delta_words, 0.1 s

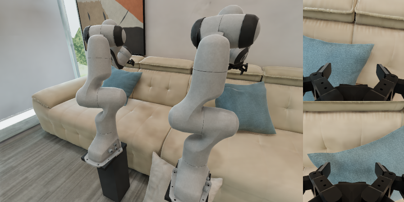R 603 281 1048, 27 80 53, 90 -1 -44, 85. L -221 306 1440, 23 64 74, 96 -1 -29, 85. Camera 659, 0 44 90, 100 0 0

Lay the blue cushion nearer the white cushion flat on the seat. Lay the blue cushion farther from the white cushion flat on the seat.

R right 14 down 2 away 25 tipnear 1 ccw 5 tipleft 1 L right 4 down 6 away 36 tipaway 2 cw 3 tipright 1
